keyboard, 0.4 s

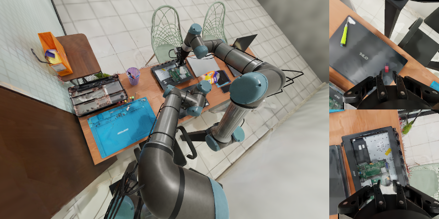R 289 726 644, 0 100 0, -30 0 96, 44. L 318 746 271, 0 100 -1, -43 0 -90, 38. Camera 822, 21 94 28, 98 -22 0

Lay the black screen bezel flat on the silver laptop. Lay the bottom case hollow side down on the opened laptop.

R> a30 f12 w8 q5
